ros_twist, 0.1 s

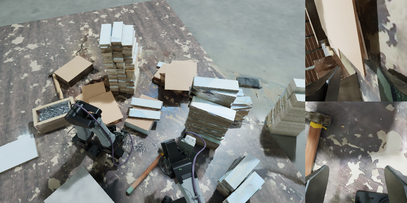R 153 -193 201, 63 8 -77, 14 -99 1, 70. L 127 302 41, 68 58 -45, -33 -30 -90, 46. Camera -178 -267 1103, 48 33 -81, 58 -82 1

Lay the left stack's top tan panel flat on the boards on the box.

right_twist: {linear: {x: 0.000, y: 0.000, z: 0.000}, angular: {x: 0.00, y: 0.00, z: 0.00}}
right_gripper: {position: 0.070}
left_twist: {linear: {x: 0.053, y: 0.007, z: 0.001}, angular: {x: 0.04, y: -0.05, z: -0.15}}
left_gripper: {position: 0.046}
